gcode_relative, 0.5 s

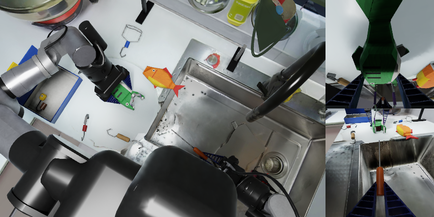R 206 -88 213, 18 90 -39, 98 -19 0, 16. L 266 260 219, -7 -41 -91, 98 -19 1, 65. Camera 116 23 1203, 17 9 -98, 47 -88 0

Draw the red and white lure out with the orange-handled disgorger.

T1 G91 G1 X11.3 Y62.1 Z0.7 A-4.6 B0.7 C-0.2 S0.0
T2 G91 G1 X0.0 Y0.0 Z0.0 A0.0 B0.0 C0.0 S56.6
